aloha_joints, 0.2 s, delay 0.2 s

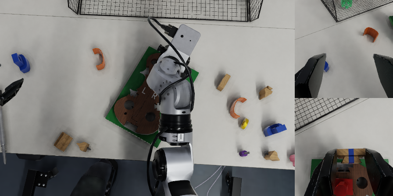R joints -75 11 -18 39 29 53 -51, 446 -47 93, 68 -13 -72, -27 -96 -9, 33. L joints 34 78 49 -10 -70 34 -31, 279 308 172, 81 -29 -50, -34 -94 -1, 59. Camera 144 -33 823, 22 5 -97, 21 -98 0
[0.589, 1.361, 0.856, -0.168, -1.219, 0.592, -0.535, 0.72, -1.303, 0.188, -0.322, 0.680, 0.498, 0.918, -0.894, 0.41]

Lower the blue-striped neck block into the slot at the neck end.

[0.589, 1.361, 0.856, -0.168, -1.219, 0.592, -0.535, 0.73, -1.356, 0.239, -0.319, 0.756, 0.470, 0.873, -0.970, 0.27]
